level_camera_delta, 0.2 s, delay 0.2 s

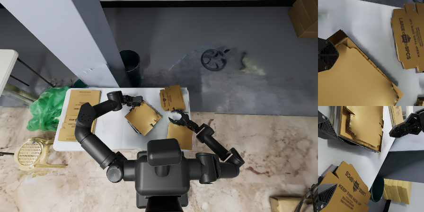R 111 1217 359, -72 41 57, 62 -1 79, 82. L -183 1191 435, 36 92 15, 3 15 -99, 0. Camera 1314, 0 94 33, 100 0 0

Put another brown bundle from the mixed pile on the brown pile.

R453498453472517504501 L465496499499522511500
